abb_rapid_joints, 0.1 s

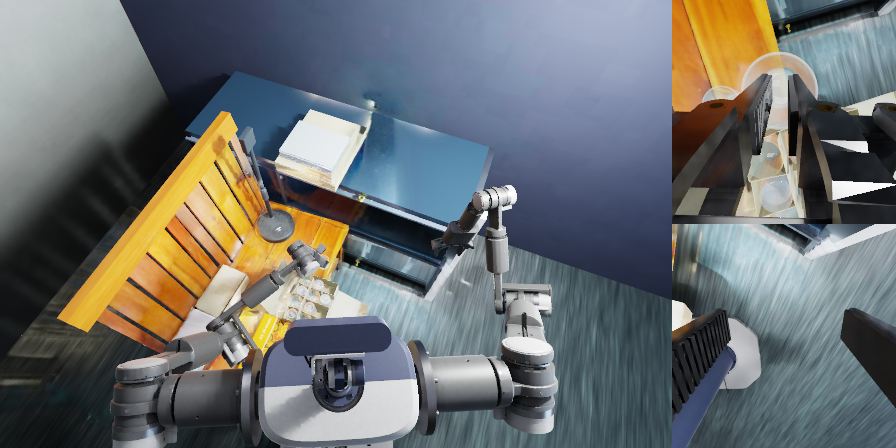R joints -57 63 89 -104 34 134 12, 461 -414 294, 0 2 -100, -2 -100 -2, 73. L joints -111 -102 145 -84 -5 85 -15, 524 27 144, 28 -23 -93, -68 -74 -2, 11. Camera -85 8 1479, 50 -3 -86, -5 -100 0
T_ROB_R: MoveAbsJ [-56.7,63.4,88.7,-103.8,34.3,134.4,12.0], vmax, fine, tool0;
T_ROB_R: g_MoveTo 73.4;
T_ROB_L: MoveAbsJ [-111.3,-101.7,145.3,-83.9,-4.8,85.0,-15.1], vmax, fine, tool0;
T_ROB_L: g_MoveTo 11.5;

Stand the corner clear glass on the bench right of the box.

T_ROB_R: g_MoveTo 74.1;
T_ROB_L: MoveAbsJ [-118.7,-101.9,138.4,-70.2,-5.6,77.3,-18.0], vmax, fine, tool0;
T_ROB_L: g_MoveTo 20.0;
